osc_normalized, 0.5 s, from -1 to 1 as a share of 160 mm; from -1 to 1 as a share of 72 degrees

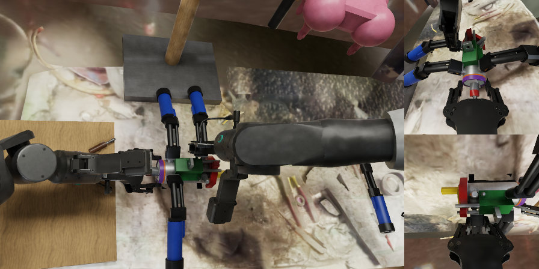R 430 -25 85, 40 1 -92, 1 100 2, 31. L 396 74 37, 12 -87 -48, -96 1 -27, 51. Camera 154 193 707, 43 -30 -85, -11 -95 28

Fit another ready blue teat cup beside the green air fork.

[-0.033, 0.001, -0.031, 0.000, 0.007, -0.002, 1.00, 0.000, 0.000, 0.000, 0.000, 0.000, 0.000, 0.72]
